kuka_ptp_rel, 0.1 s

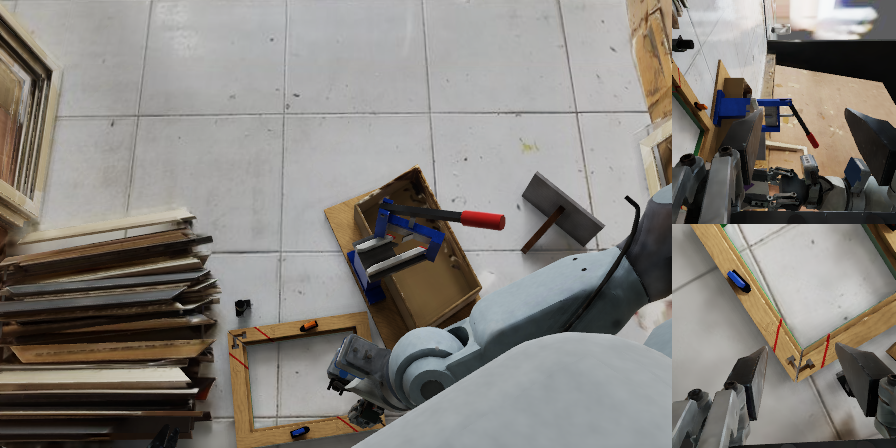R joints -32 44 -64 116 85 -34 48, 201 -68 121, 13 21 -97, 61 -78 -9, 52. L joints 87 -43 -3 -75 -98 22 62, 281 191 223, 62 -78 0, 0 0 100, 59. Camera 105 27 1190, 32 -18 -93, -50 -87 0

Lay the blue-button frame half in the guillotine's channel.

R: PTP_REL {A1 2.94, A2 2.61, A3 -3.20, A4 -1.88, A5 -0.31, A6 -0.17, A7 -1.29}
R: GRIP(51.9)
L: GRIP(60.1)
